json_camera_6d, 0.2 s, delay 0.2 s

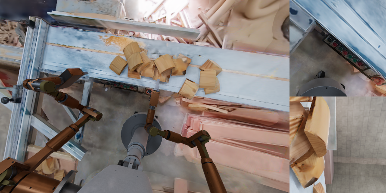R 82 -84 633, 22 -97 10, -5 -12 -99, 84. L -432 -134 678, 14 -30 94, 83 -48 -28, 84. Base. Head 0 34. Camera 762, -8 -2 -100
{"right": {"position": [0.082, -0.084, 0.633], "rotation": [-0.974, -0.211, 0.077, -0.053, -0.117, -0.992], "gripper": 0.084}, "left": {"position": [-0.432, -0.134, 0.678], "rotation": [-0.537, -0.824, -0.179, 0.832, -0.481, -0.278], "gripper": 0.084}, "base": [0.000, 0.000, 0.000], "head": [0.000, 0.591]}

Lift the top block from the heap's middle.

{"right": {"position": [0.082, -0.084, 0.633], "rotation": [-0.974, -0.211, 0.077, -0.053, -0.118, -0.992], "gripper": 0.084}, "left": {"position": [-0.432, -0.134, 0.678], "rotation": [-0.536, -0.825, -0.180, 0.832, -0.480, -0.278], "gripper": 0.083}, "base": [0.014, -0.014, -0.001], "head": [0.000, 0.591]}
